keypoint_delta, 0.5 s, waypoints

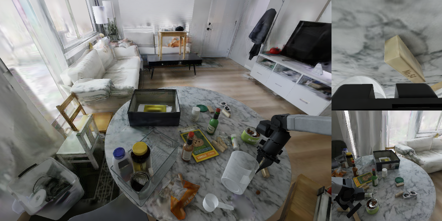R 399 537 286, -42 83 -37, 67 0 -75, 4. Camera 589, 2 62 79, 100 -3 0

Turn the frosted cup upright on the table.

R485427487523520530519523538
